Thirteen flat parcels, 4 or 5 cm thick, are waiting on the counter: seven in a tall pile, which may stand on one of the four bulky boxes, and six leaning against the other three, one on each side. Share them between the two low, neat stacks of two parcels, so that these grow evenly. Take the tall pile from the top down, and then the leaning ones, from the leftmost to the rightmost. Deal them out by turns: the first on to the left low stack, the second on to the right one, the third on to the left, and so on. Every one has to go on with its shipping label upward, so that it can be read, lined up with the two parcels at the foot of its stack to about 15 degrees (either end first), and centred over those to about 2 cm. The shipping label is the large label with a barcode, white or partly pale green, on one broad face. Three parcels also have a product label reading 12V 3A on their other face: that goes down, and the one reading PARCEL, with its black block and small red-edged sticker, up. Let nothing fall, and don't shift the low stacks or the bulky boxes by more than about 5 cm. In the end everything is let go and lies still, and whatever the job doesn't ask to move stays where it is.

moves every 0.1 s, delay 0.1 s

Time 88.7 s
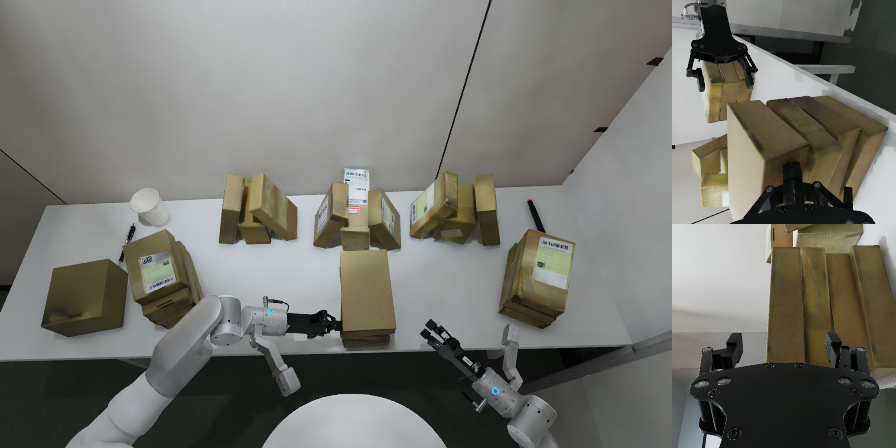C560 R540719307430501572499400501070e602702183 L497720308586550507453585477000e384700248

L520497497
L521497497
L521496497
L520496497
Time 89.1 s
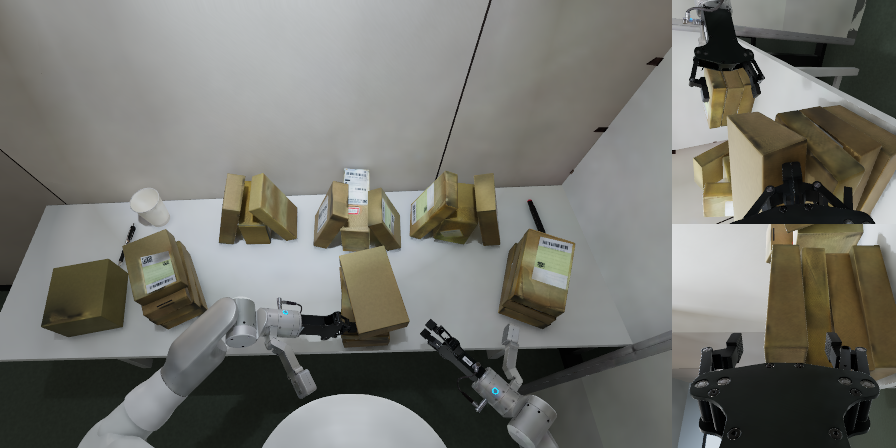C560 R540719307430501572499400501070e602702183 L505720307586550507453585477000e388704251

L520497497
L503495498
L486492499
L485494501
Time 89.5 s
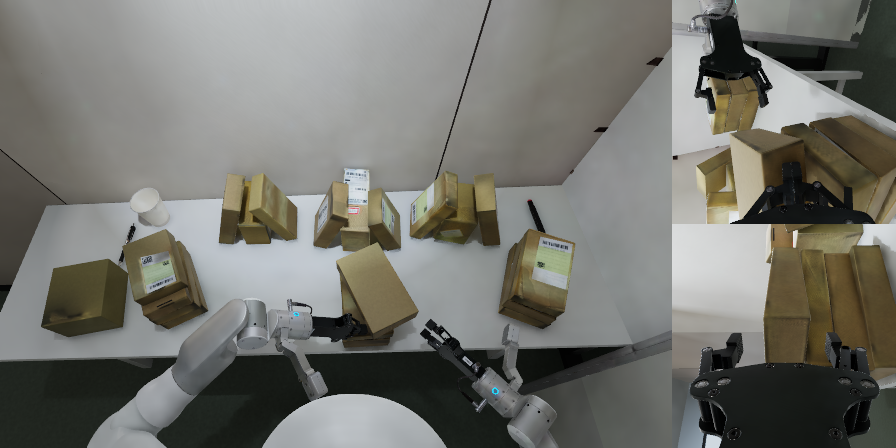C560 R540719307430501572499400501070e602702183 L507719306587550507453585477000e390705252

L488495501
L488494499
L486494501
L489495500
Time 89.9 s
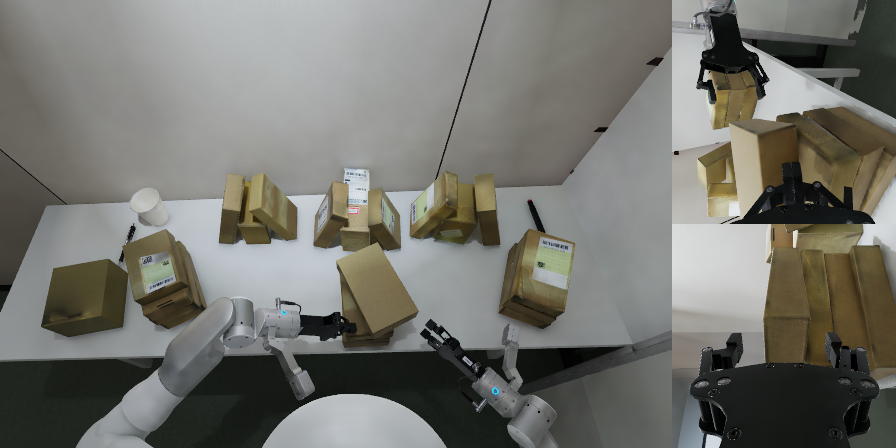C560 R540719307430501572499400501070e602702183 L502718306587550507453585477000e387702250

L491496501
L493496500
L493496500
L493496500
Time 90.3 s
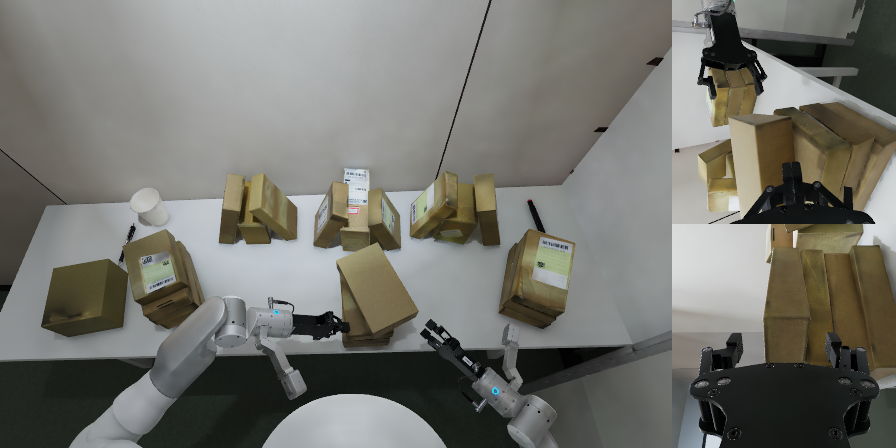C560 R540719307430501572499400501070e602702183 L498717306586550507453585477000e384700248

L493496500
L496497500
L499497500
L500497500
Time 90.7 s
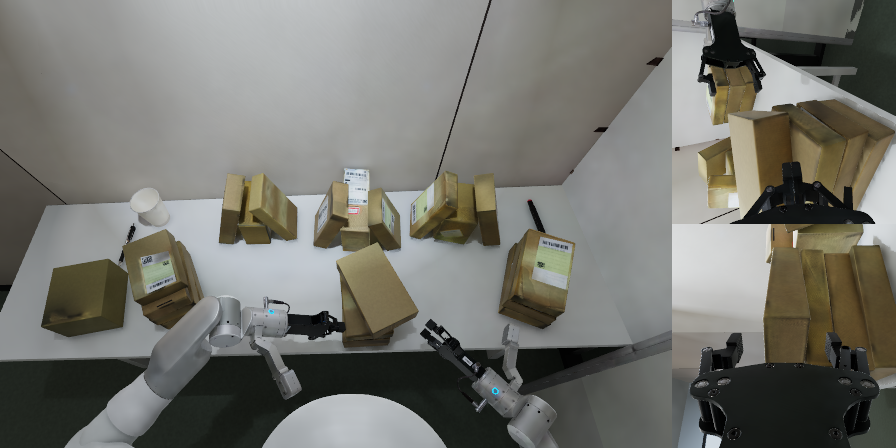C560 R540719307430501572499400501070e603702183 L497716306586550507453585477000e383699247

L500498500
L500498500
L500498500
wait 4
R499500506500497501500
R498501512499494501500
R487501519500495500500
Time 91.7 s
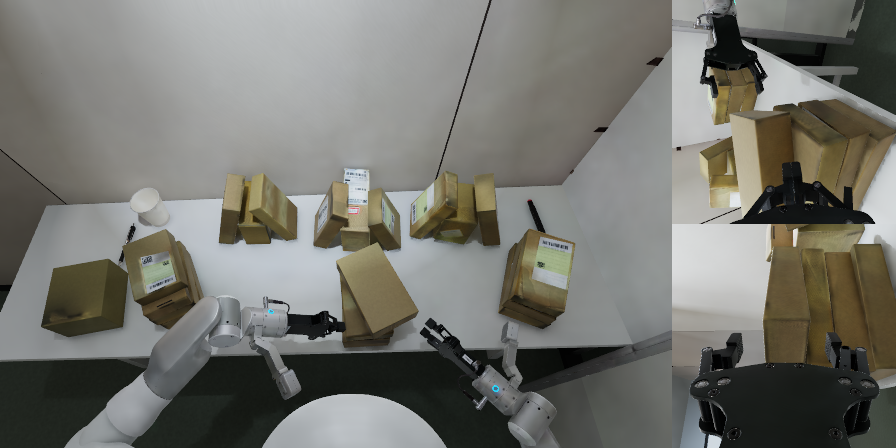C560 R540719309427501569500400501070e603704187 L497716306587549507453585478000e383699247

R477500523
R471499524
R479498517
R486498511
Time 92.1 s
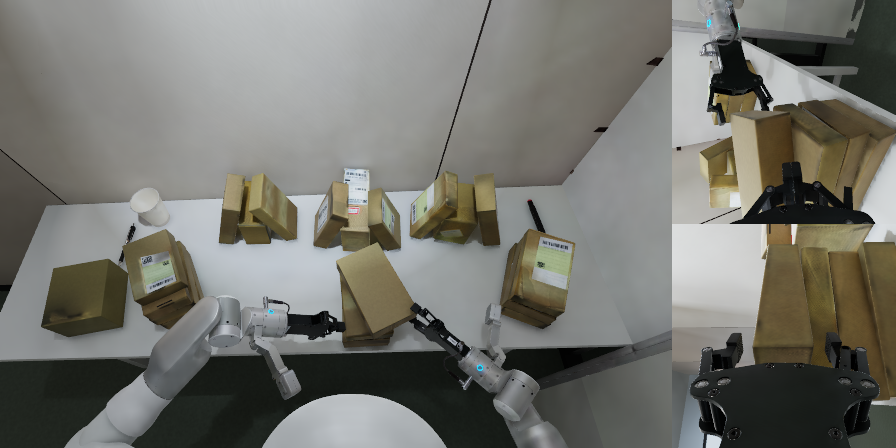C560 R531719317426501567500400501070e604710197 L497716306587549507453585478000e383699247

R490500509
R494499505500500501460
R498499502500500501460
R500500500500501500460
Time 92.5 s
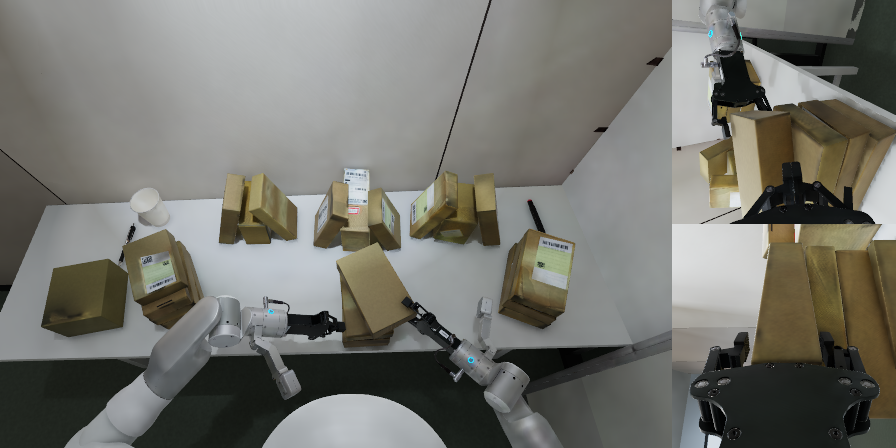C560 R529720320426501567500400501048e603713200 L497716306587549507453585478000e383699247

R499500500500500500460
R499499499500500500460
R499499499500500500460
R499495499
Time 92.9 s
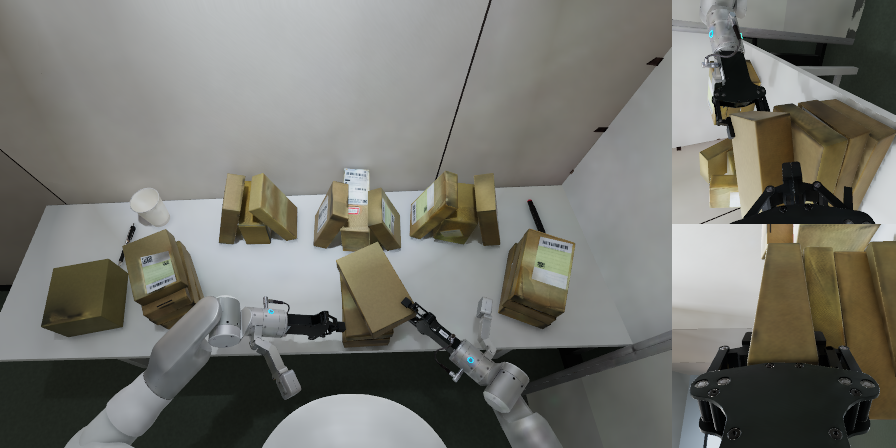C560 R529720320426501568500400501048e603713200 L497716306587549507453585478000e383699247

R500490500
R500481500
R500475500
R513477496504501500490
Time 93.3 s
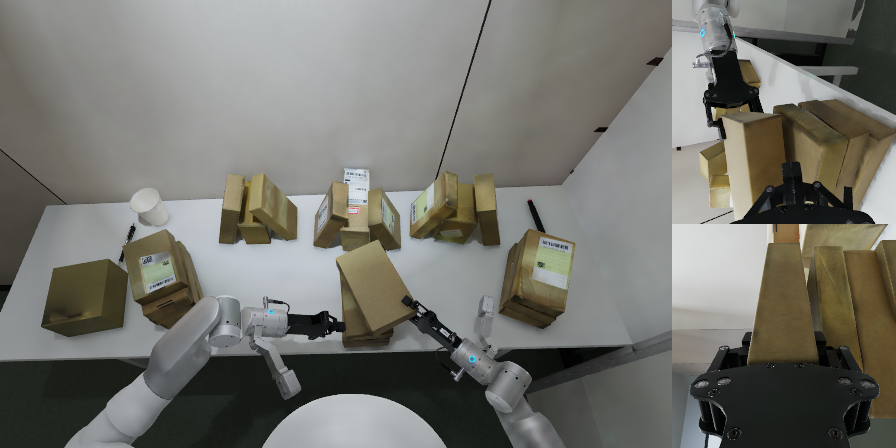C560 R528714320426501568500400502048e604711198 L497716306587549507453585478000e383699247

R527482491508502499490e500491480
R533487489508503498490e497490476
R521491493505502500490
R522491495505503499490
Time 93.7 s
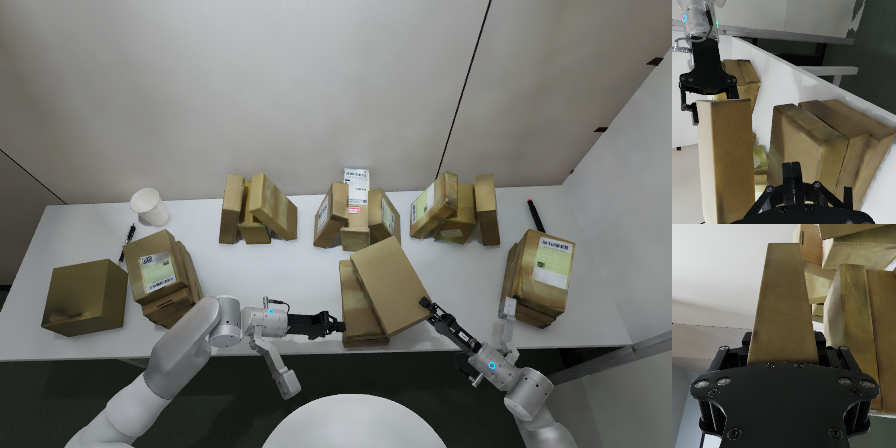C560 R538708316428495569499400492048e604708192 L497716306587549507453585478000e383699247

R529488495507505498490
R535487494509507498490
R522492495506505499490
R523493498505507498490
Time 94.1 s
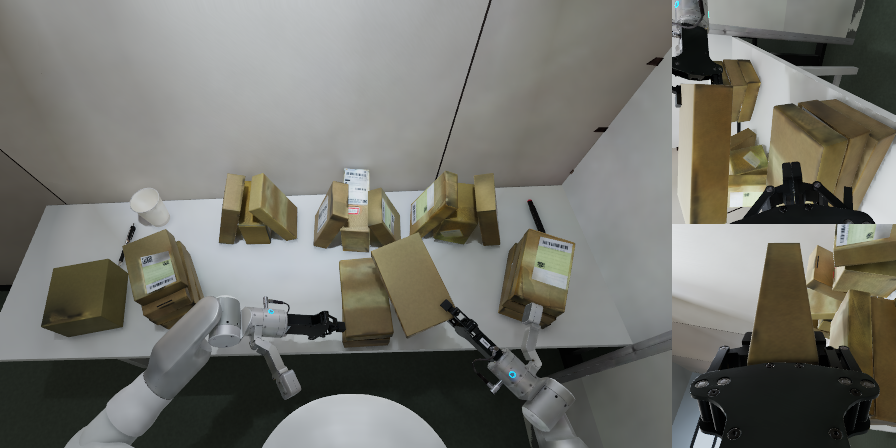C560 R549703314433490574495402482048e601706186 L497716306587549507453585478000e383699247

R530489499507510496490
R531489500507510497490
R531490502507511496490
R535490504507514495490
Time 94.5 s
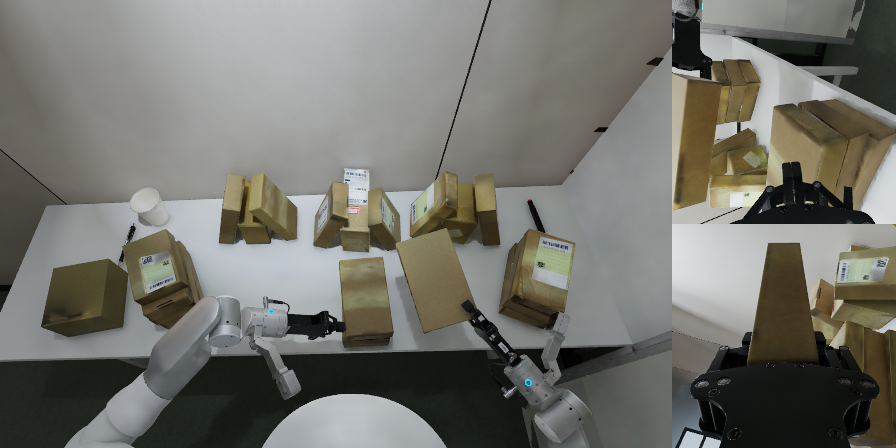C560 R561700314443486581486404474048e597706181 L497716306587549507453585478000e383699247

R525492502505510497490
R523493504504511496490e485507493
R529493507505515494490e482509494
R532491510505518494490
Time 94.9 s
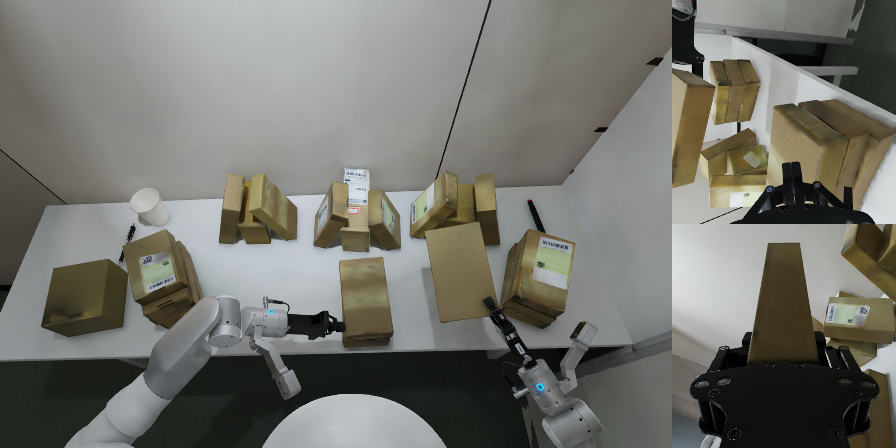C560 R573697316458484589474408471048e591708178 L497716306587549507453585478000e383699247

R528492511503518494490
R515494506509514477490
R504496501514509460490
R499497499515507455490
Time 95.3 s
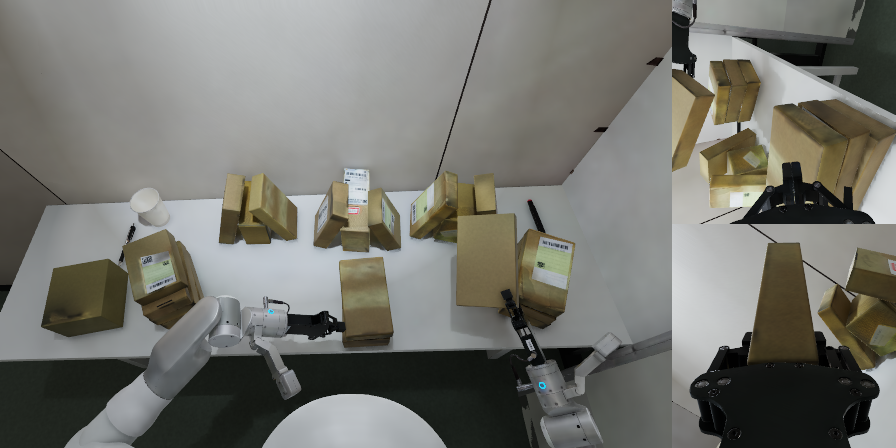C560 R581696319472484595439427470048e588709177 L497716306587549507453585478000e383699247

R499498499515507455490
R498499499515507455490
R499500500515508455490e502499500
R499499500515508455490e500500500
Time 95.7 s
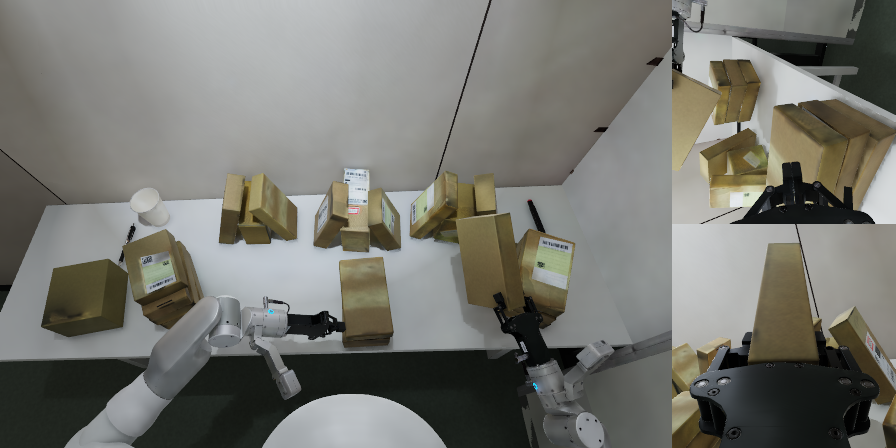C560 R580696318471484594405490469048e590708177 L497716306587549507453585478000e383699247

R500498500515508456490
R500498500515508455490
R500498500515508455490
R500497500515508455490
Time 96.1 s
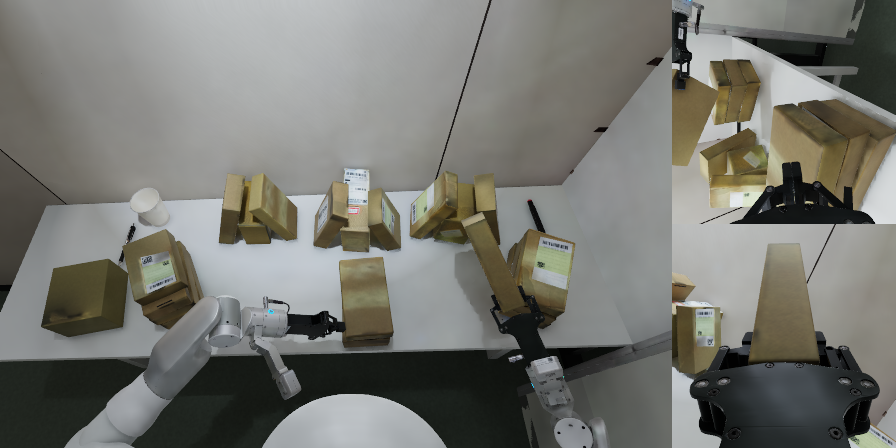C560 R580696318471485595420558485048e589708177 L497716306587549507453585478000e383699247

R501496500516508455490
R501496500516507456490
R501497500516507456490
R511496505509512472490
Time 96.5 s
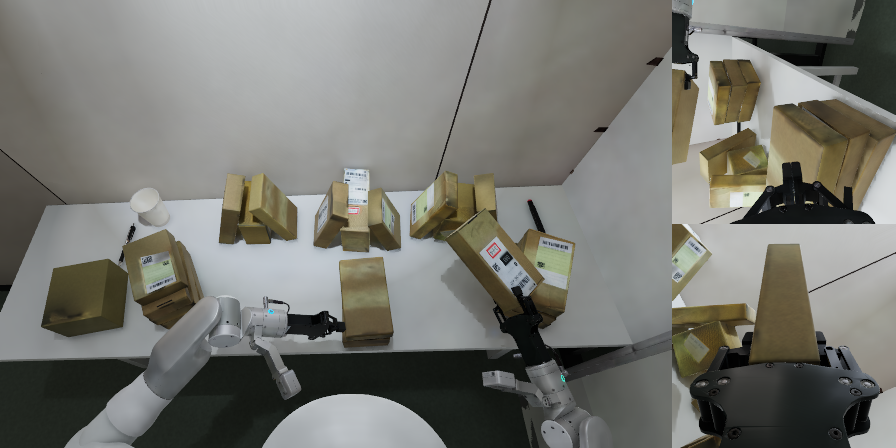C560 R580696318471485594476597508048e586711178 L497716306587549507453585478000e383699247

R520494509503516490490
R520494511500516495490
R517496512499516495490
R515496512499516496490e485516510
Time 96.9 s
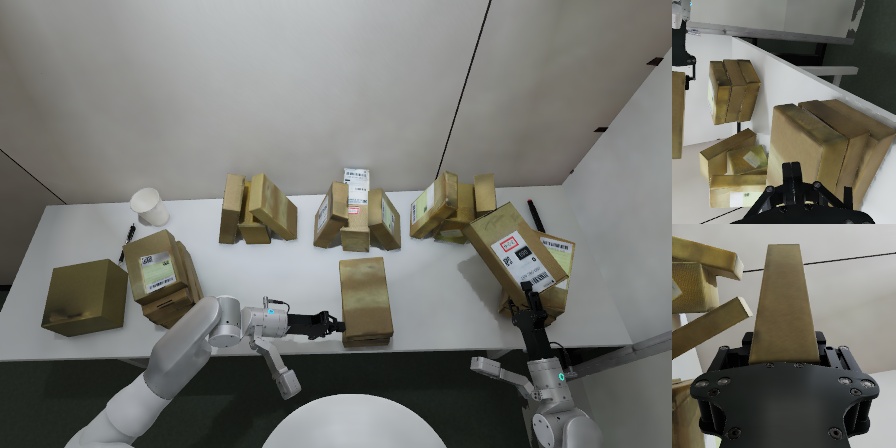C560 R589696323493488599491599512048e582715180 L497716306587549507453585478000e383699247

R513496511499516497490e485517513
R513496511498517497490
R511497512498516497490
R509497512498516498490
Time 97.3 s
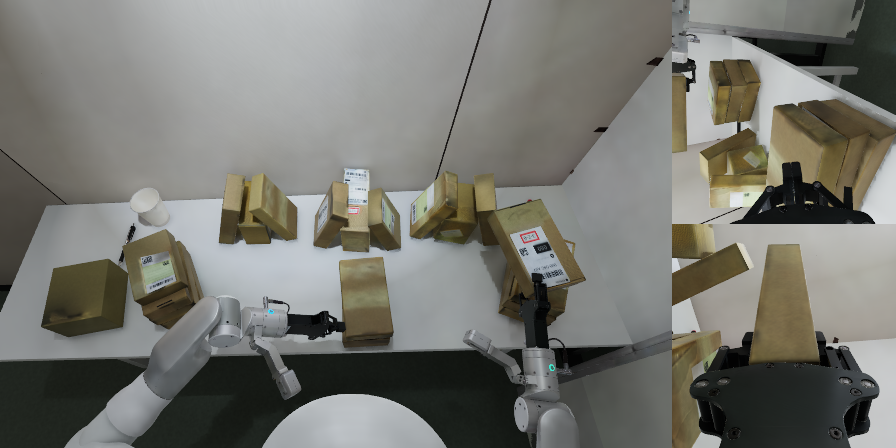C560 R596697327518492598499600508048e577721186 L497716306587549507453585478000e383699247

R508498511497516499490
R505498510496515500490
R504498510497515500490
R501496507499509500490
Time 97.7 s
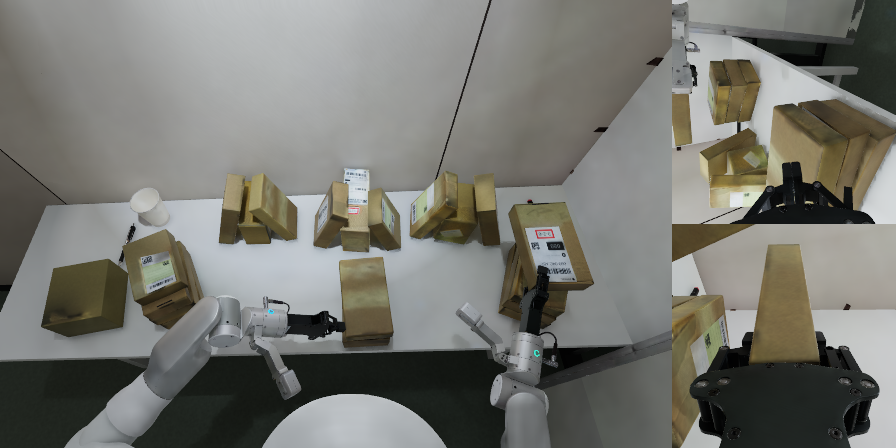C560 R601698331541499591501600500048e575727196 L497716306587549507453585478000e383699247

R500499506499509501490
R504501504497512501490
R500500506498509502490
R501499505499510502490
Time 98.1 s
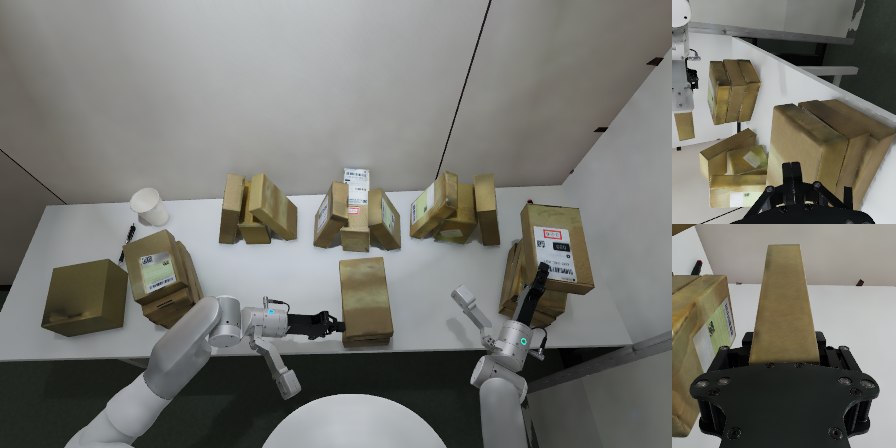C560 R602699333554504584499600496048e572731206 L497716306587549507453585478000e383699247

R503502504497514502490
R500500504499509502490
R498499503499509503490
R501503500497515503490e487504532
